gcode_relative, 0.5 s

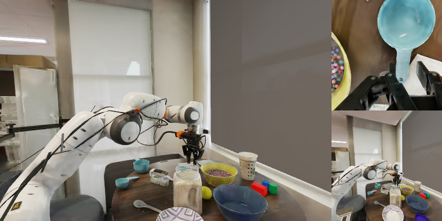R 684 177 53, -12 -4 -99, -31 95 0, 37. Camera 160 -561 407, 44 89 -6, 90 -45 -2

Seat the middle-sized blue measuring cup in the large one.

G91 G1 X-1.4 Y-1.1 Z-13.0 A0.0 B0.0 C0.0 S38.2
